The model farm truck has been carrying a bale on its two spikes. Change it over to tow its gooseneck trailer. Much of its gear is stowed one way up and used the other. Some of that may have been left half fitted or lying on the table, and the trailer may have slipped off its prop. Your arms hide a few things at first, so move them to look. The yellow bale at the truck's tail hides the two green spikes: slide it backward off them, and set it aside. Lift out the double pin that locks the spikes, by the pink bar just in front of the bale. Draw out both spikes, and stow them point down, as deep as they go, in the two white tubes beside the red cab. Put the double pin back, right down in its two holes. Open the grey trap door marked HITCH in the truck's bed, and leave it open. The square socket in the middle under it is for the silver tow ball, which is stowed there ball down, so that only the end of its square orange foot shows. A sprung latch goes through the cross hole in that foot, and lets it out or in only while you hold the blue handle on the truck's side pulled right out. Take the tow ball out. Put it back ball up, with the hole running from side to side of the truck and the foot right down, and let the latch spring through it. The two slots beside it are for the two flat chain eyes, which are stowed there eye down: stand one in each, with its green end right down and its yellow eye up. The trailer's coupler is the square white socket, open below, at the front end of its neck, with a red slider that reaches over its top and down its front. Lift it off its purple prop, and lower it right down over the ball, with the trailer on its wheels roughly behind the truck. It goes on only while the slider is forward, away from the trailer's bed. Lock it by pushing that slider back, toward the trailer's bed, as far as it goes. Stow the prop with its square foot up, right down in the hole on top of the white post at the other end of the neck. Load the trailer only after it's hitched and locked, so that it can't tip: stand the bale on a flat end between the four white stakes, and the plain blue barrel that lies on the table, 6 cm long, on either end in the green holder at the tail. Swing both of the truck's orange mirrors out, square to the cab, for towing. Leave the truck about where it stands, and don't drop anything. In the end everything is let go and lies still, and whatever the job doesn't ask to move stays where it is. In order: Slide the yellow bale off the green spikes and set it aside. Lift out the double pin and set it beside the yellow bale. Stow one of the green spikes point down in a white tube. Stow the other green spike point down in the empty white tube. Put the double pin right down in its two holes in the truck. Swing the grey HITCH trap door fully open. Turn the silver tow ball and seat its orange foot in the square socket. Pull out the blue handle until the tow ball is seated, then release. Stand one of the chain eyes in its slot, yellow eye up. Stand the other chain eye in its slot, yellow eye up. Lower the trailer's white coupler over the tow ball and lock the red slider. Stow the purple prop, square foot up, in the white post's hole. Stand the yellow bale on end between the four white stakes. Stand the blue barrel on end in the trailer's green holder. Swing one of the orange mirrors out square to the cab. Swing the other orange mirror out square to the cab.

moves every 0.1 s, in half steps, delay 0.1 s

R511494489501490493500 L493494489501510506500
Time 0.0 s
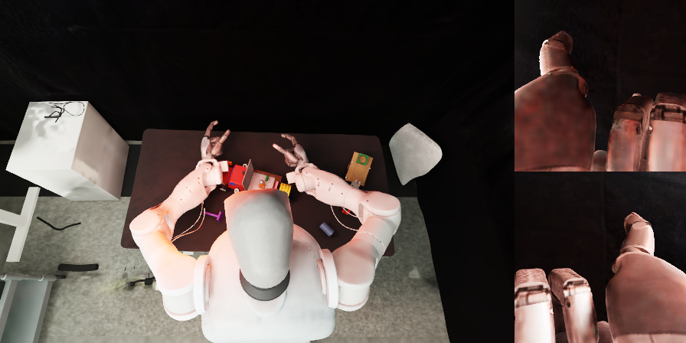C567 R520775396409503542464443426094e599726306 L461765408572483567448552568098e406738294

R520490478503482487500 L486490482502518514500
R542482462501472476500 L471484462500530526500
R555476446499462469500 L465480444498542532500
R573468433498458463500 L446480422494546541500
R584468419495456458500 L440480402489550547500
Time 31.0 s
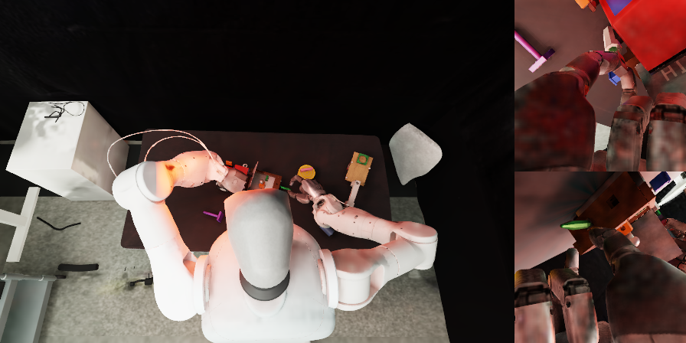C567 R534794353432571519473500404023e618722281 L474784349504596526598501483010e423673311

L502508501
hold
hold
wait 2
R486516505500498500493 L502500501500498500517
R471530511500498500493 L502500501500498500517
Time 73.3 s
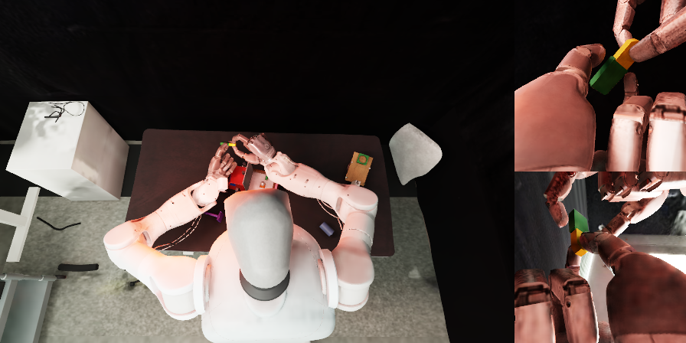C567 R474744379407526525499567426006e582732313 L468747379552433553536573557035e392731282

L476528482502502507500
Re498524486 L478524486505506514500
Re498528483 L490506503508514532500
R501504498 L501486521513518545500e492480501
L503476532513516545500e494480508
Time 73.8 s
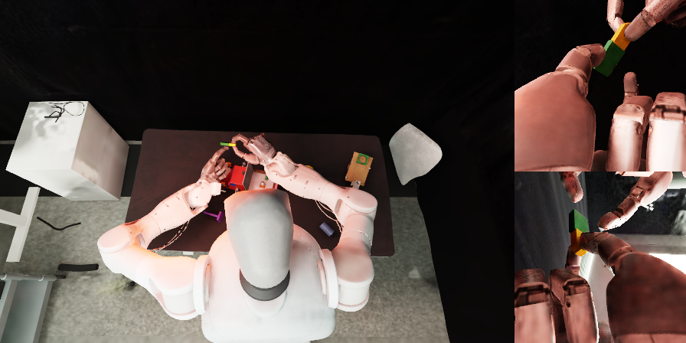C567 R474744379407526525499567426006e581735311 L464751377567441545528576559035e389729279

L506476535512514543500
Re495526483 L505480527510510533500
Re495528481 L504484518506508522500
R509504479504492495496 L501492508503504510500
R515498461510484490496
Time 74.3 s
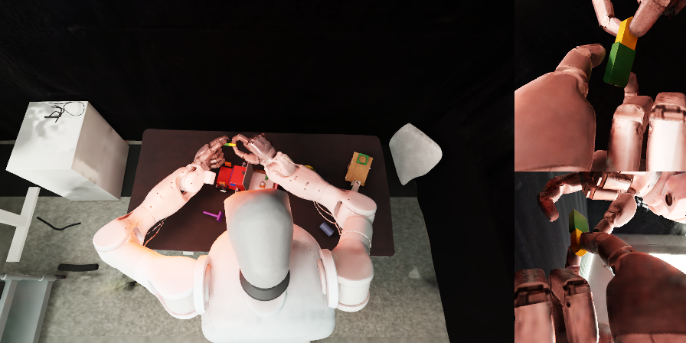C567 R474744378406526524500568427006e582737309 L465746384586461533511577563035e388724282

R522504439512474481496
R525510416513466474496
R525524400510460467496
R523536393508454461496
R525554403508454448496
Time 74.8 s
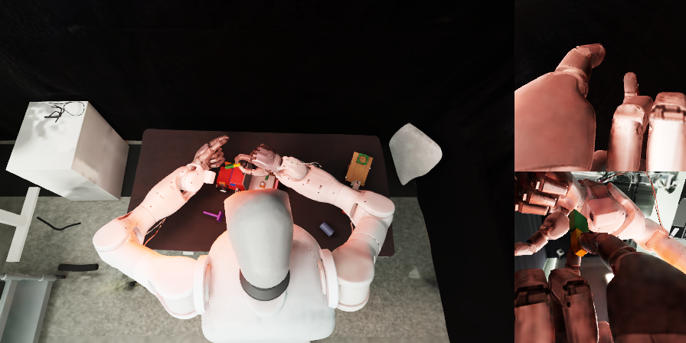C567 R479748356411546498537570439006e594729308 L465746384586462533510577563035e388724282

R528568413510456439496
R545576452513464431496
R560584486519472424496
R567576515527482427496e491436531
R569566529531486431496e484436530
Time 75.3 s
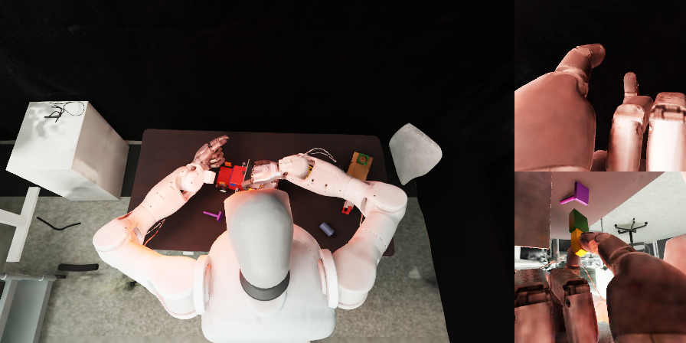C567 R491768341460590482588532466006e597716311 L465746384586462533510577563035e388724282

R552550531529488444496
R536536526526488457496
R519530515515492474496
R502524507507496491496e480480515
R498512503505498497496e486482512
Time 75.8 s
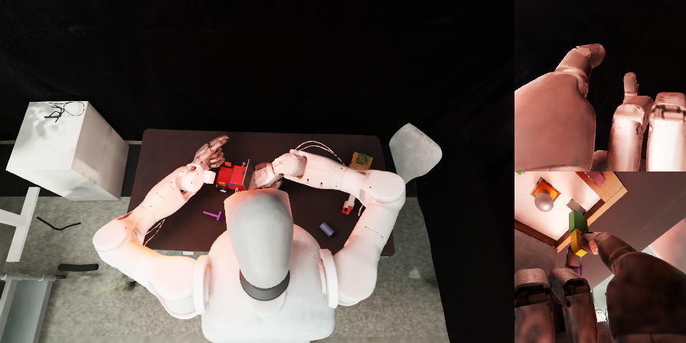C567 R503781346500600499598499478006e593706317 L465746384586462533510577563035e388724282

R493496505
R493498502
R492498504
R492498504
R494498501
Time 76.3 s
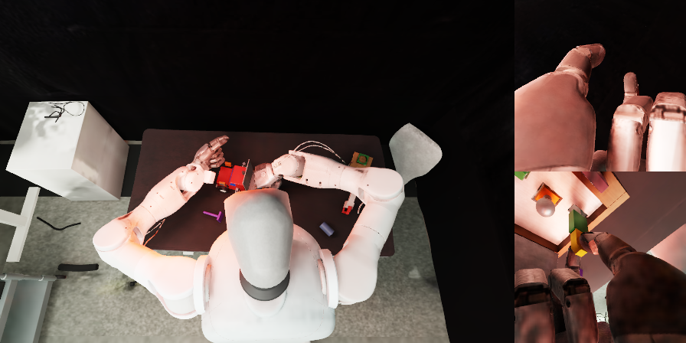C567 R503782346501600501598499479006e592703318 L465746384586462533510577563035e388724282

hold
hold
hold
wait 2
R501510498496506502496
R505520497493510505496
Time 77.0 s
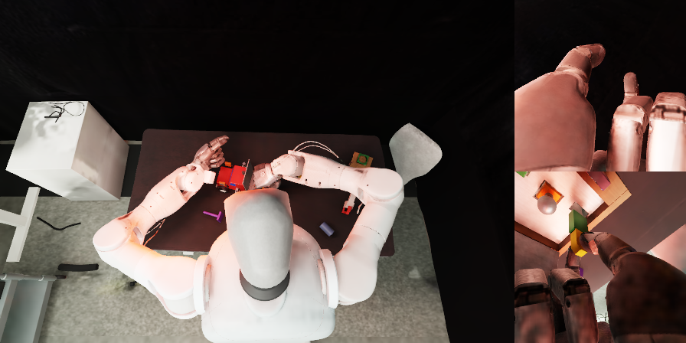C567 R502782346501600500598499478006e592704318 L465746384586462533510577563035e388724282

R504524498496506505496
R500524500e491496505
R498514499e489490507
hold
hold
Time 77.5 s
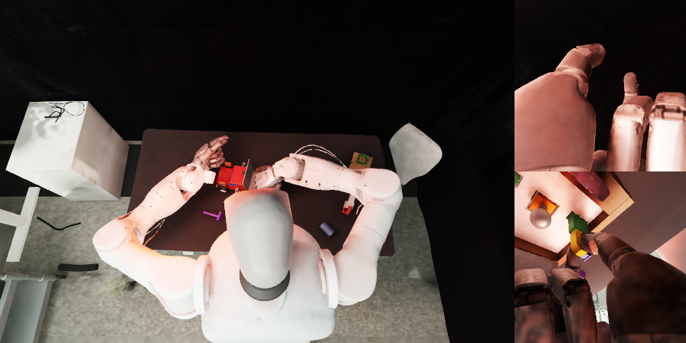C567 R503787346499600498597501475006e591705318 L465746384586462533510577563035e388724282

hold
R500514500
R500530500
R500532500
R500526500
R500514500500500500517e491494505
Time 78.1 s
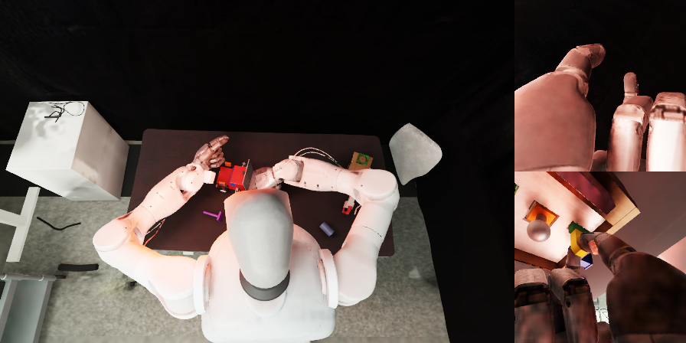C567 R503792346499600498597501475006e590707319 L465746384586462533510577563035e388724282

R500504500500500500517e493488505
R499498502500500500511
hold
hold
hold
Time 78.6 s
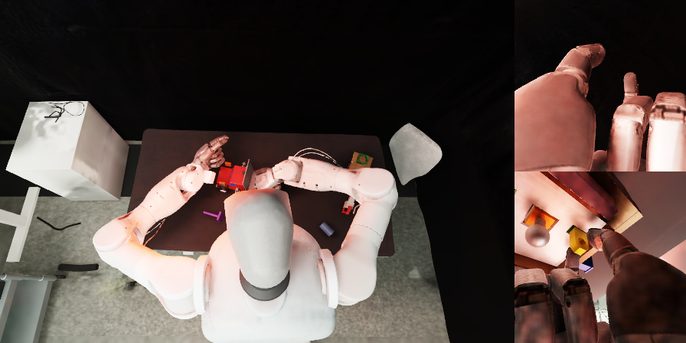C567 R503793346499600498597501475018e589706319 L465746384586462533510577563035e388724282

hold
R502478501
R502456501
R502458501
R502468501
R504476518508500499500
R507480536517498498500e496468505
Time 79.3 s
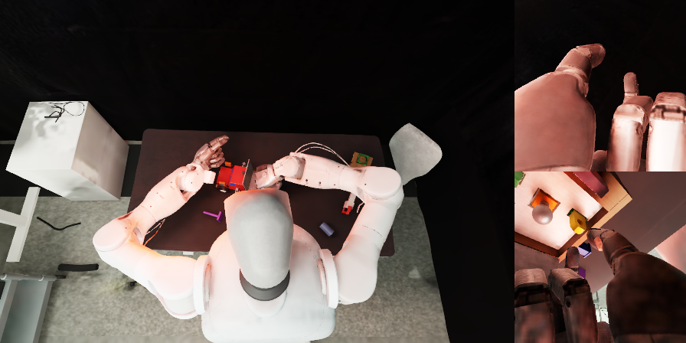C567 R503785347499600499597501475018e591702319 L465746384586462533510577563035e388724282

R512490560527498495506e487466507
R514496577533500490506
R511512557527496488500
R509524537520494488500
R502516517509496495500
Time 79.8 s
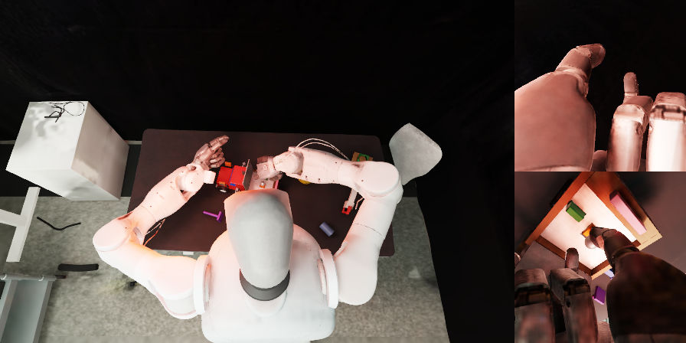C567 R506785362506597523597499477024e588696320 L465746384586462533510577563035e388724282

R500504503e489488504
Re492486504
hold
hold
hold
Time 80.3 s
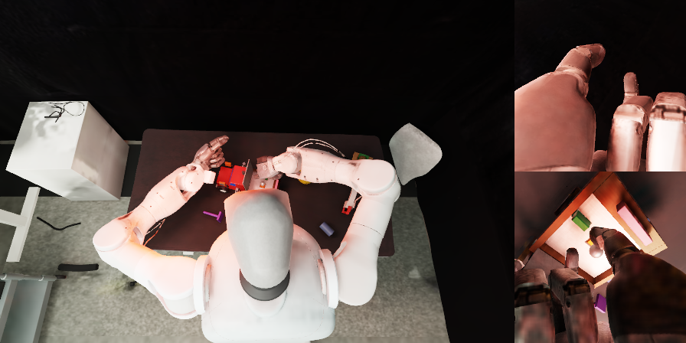C567 R506786363507596525598499478024e585695322 L465746384586462533510577563035e388724282

hold
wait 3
R499522504501500498492 L498504496507502511500
R501542508503502500492 L496506492516506522500
R502544507 L493508487526510535500
R502538507e475506509 L491510483534512544500
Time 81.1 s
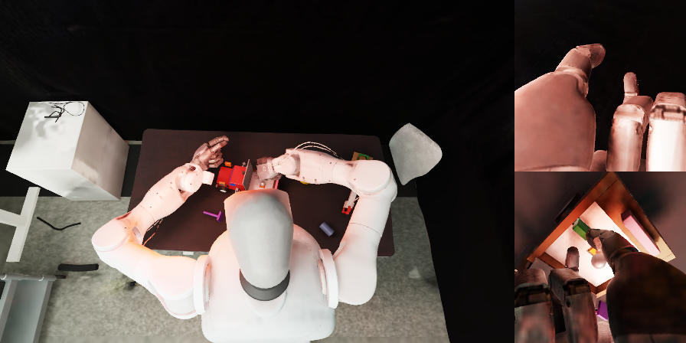C567 R506791364507596527597499478017e584697322 L465747382592470526503572569035e388722282

R500522503500500500484e478492508 L487514477542518556500
R499502502501500498483 L488516473548524565500
R500498503500500500495 L488518476549526567500
R500500503500500500495 L491518475551530565500
R502500501500500500495 L494518478548532563500
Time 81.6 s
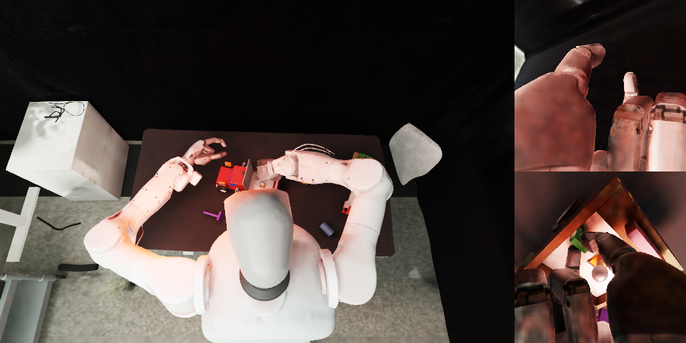C567 R506795365507596526597499478007e580697324 L462752376598521503491532594035e386717281

Re490488503 L499520482543532559500
R500478500e496470502 L504518485536528548500
R499454502 L507512491527524537500
R502442501 L505508494519518525500
R502440501 L504506498510510516500
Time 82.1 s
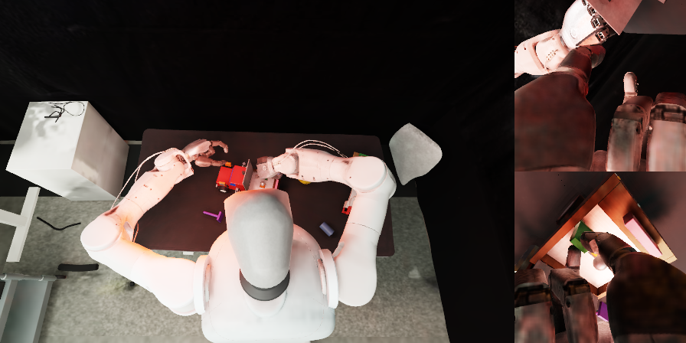C567 R506789365508596527597498478007e581692323 L462757372578563494510498599035e386713283

R496432502502498504495 L503504500504504508500
R490422503502496507495
R479400507505494514495
R469382511508492519495
R453380511512490524495
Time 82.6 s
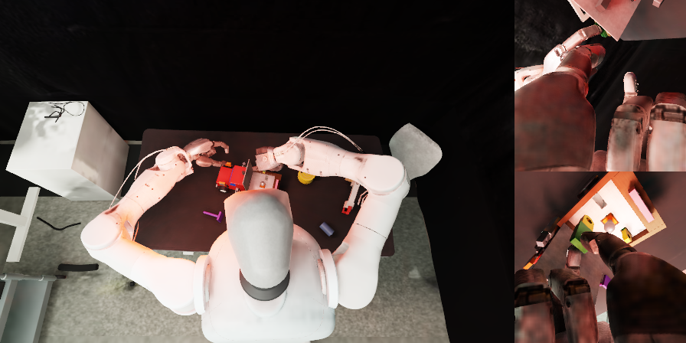C567 R503766366499595530598507481007e586683320 L463757372574567493513496599035e386712284

R439382510515490530495
R413416508510490539495
R390450508507490546495e463514522
R404514503501494531495e445530531
R425564502496498512495
